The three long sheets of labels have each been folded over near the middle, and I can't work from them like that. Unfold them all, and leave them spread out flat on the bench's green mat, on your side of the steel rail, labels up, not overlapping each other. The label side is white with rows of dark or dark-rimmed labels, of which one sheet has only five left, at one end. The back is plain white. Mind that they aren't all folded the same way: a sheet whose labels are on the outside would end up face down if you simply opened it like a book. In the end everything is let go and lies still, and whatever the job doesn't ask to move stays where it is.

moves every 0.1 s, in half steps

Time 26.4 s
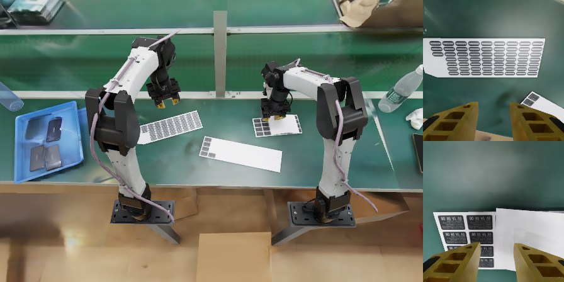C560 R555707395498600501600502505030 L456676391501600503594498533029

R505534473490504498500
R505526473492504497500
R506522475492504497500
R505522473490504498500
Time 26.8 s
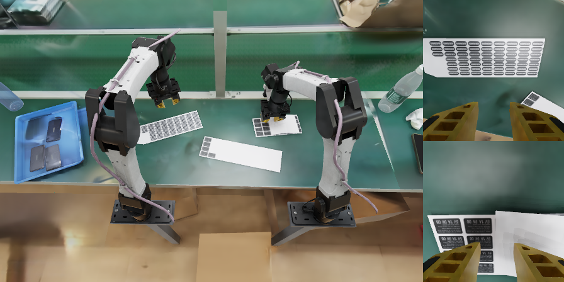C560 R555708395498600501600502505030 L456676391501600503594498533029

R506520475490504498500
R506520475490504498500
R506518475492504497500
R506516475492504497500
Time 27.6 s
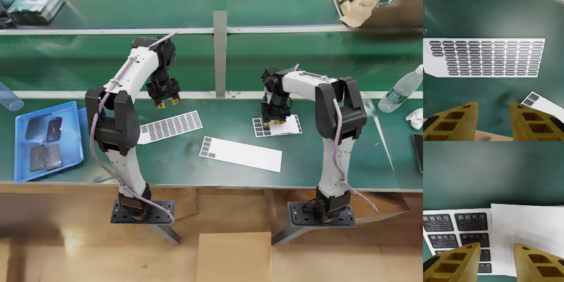C560 R556711392499600498600501503030 L456676391501600503594498533029

hold
hold
R501500497498500501470
R501500497500500500470
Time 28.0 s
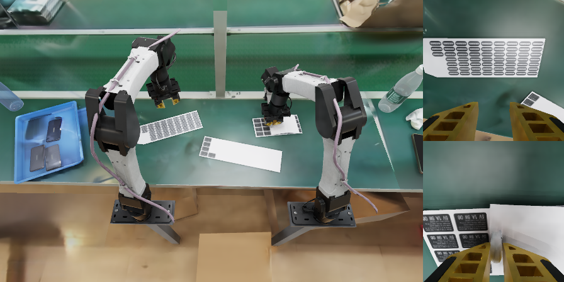C560 R556711392499600497600501503008 L456676391501600503594498533029

R500500500500500500491
R499500498500500500492
R498498501500500500492
R501498502
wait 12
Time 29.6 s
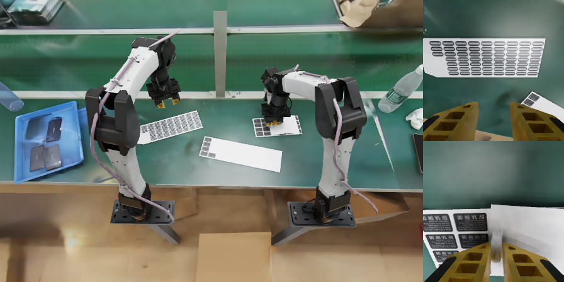C560 R556711392500600497600500503008 L456677391501600503594498533029

R502470504
R506440504
R525408510
R542382518511498504492
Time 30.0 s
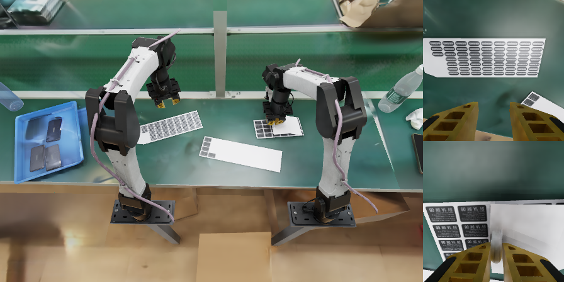C560 R558705390502600491600499503008 L456677391501600503594498533029

R571372524516498506492
R588370527520496506492
R606394523518492505492
R616416516515490504492
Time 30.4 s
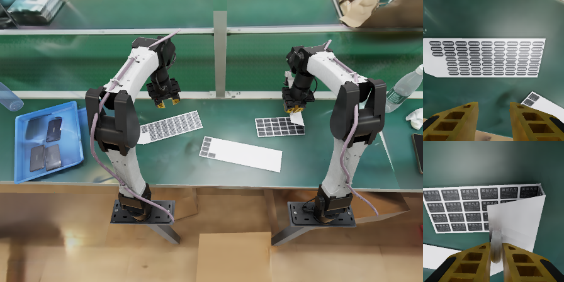C560 R574689393500600494600500500008 L456677391501600503594498533029

R623446512512488503492
R627462510512486501492
R624484510511486499492
R622500510509484500492
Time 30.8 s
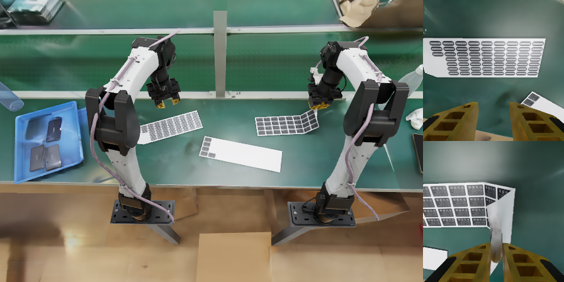C560 R593687394499600495600501500008 L456677391501600503594498533029

R613530510506484499492
R607556511503486501492
R584582504498486501492
R566592495495488503492
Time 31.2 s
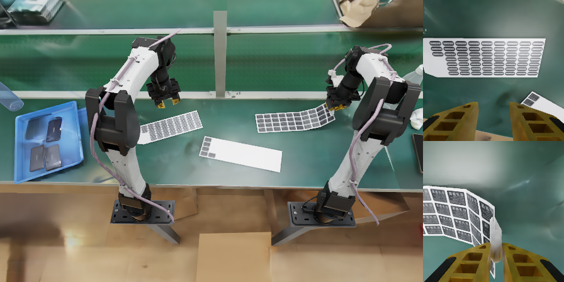C560 R614696397499600500600501502008 L456677391501600503594498533029

R538586486494490501492
R521578483492492502492
R509560482494494501492
R506550484495494503492
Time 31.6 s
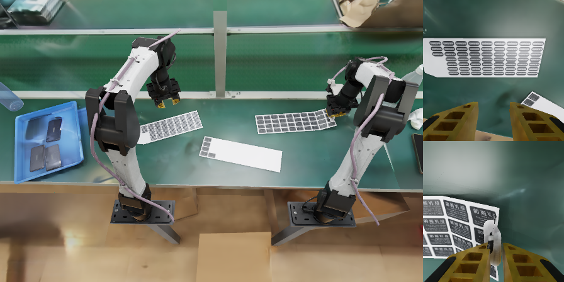C560 R618707398499600499600501505008 L456677391501600503594498533029

R503532483495496503492
R501522484
R501516484496498502516
R501516484496498502516
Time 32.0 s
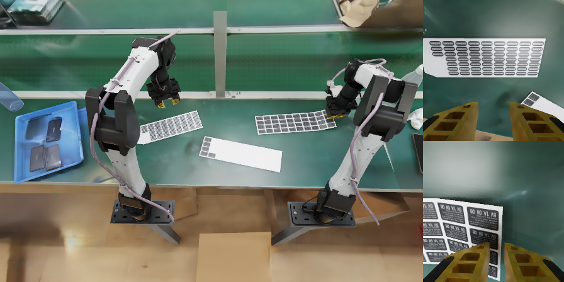C560 R618708397499600499600501506017 L456677391501600503594498533029

R501516484496498502512
R502514486
R501510488
R499504494
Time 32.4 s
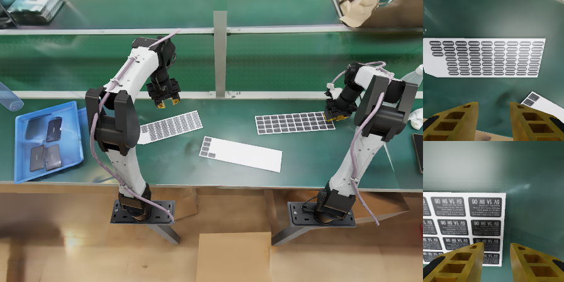C560 R618710396498600497600502507023 L456677391501600503594498533029

R499502498
hold
hold
hold
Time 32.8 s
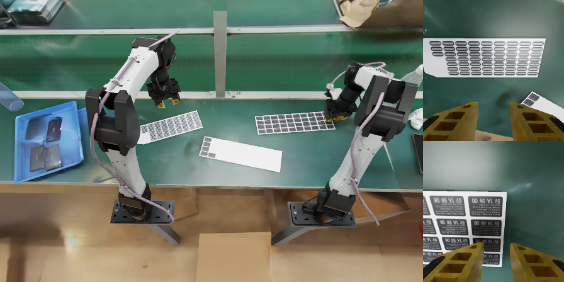C560 R618710395498600497600502507023 L456677391501600503594498533029

R497476499500500500507
R495454498500500500507
R477414502
R461374516509500496500
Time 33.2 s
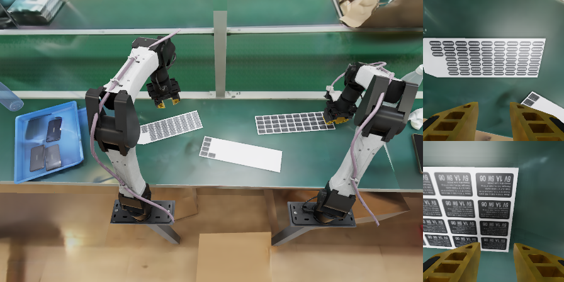C560 R616707391496599489600505507030 L456677391501600503594498533029

R440352528519502493500
R416346533525502492500
R402360527525502492500
R393374518522506496500
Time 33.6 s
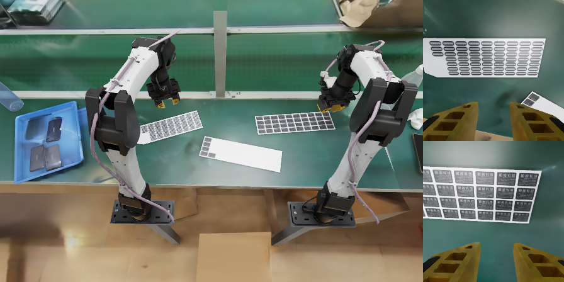C560 R603689393498600494600503509030 L456677391501600503594498533029

R407398513521508497500
R424412512521508499500
R454434511517508499500
R476446509515508499500
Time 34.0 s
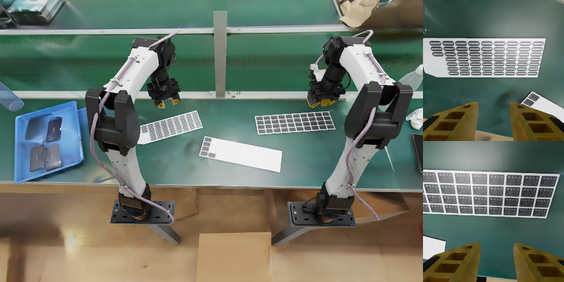C560 R593682393499600497600501508030 L456677391501600503594498533029

R487454510513506500500
R489456510513504500500
R489456510513502500500
R489456510513502500500
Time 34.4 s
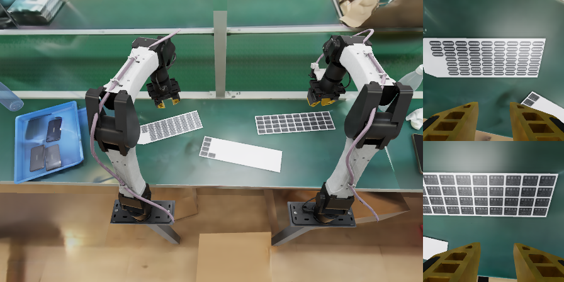C560 R593680393499600499600501506030 L456677391501600503594498533029

R491462509511500499500
R492476506509500500500
R496492502
hold
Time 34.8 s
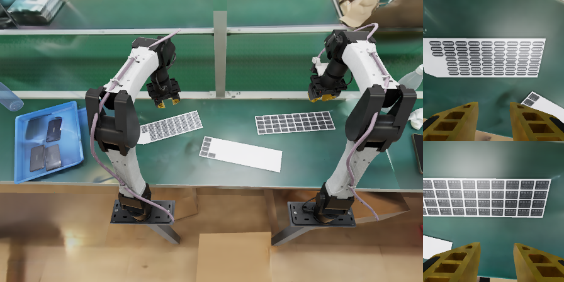C560 R592676394499600503600501506030 L456677391501600503594498533029

R499506498
R499506498
R499506498
R499506498
R499506498
R499506498
R501506497
R501506497
R501504497
hold
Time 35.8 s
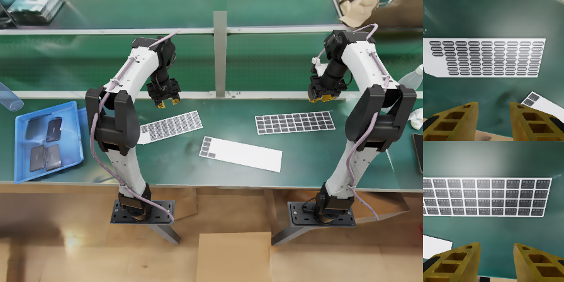C560 R592676394499600503600501506030 L456677391501600503594498533029

hold
hold
hold
hold
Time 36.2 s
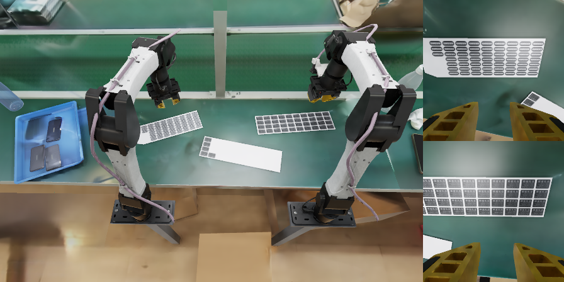C560 R592676394499600503600501506030 L456677391501600503594498533029

hold
hold
hold
hold
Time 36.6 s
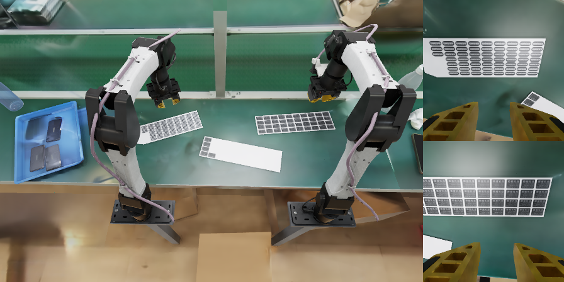C560 R592676394499600503600501506030 L456677391501600503594498533029

hold
hold
hold
hold
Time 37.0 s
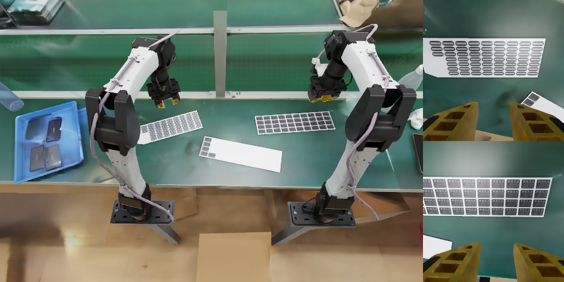C560 R592676394499600503600501506030 L456677391501600503594498533029

done
